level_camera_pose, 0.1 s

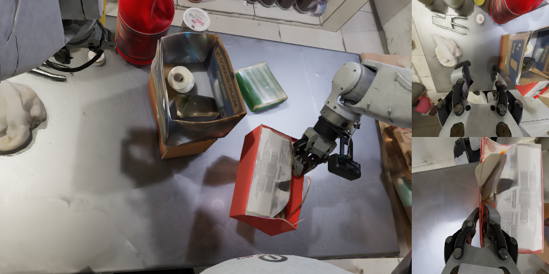R 449 727 213, -27 72 -64, -96 -17 21, 8. L -54 574 365, 7 95 30, 98 -12 14, 42. Camera 857, 27 90 35, 96 -29 0
R612682303473572436404483521008 L487644341507595530598488514042

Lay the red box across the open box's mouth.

R612667302461572442409482538000 L486644341507595530598488514043
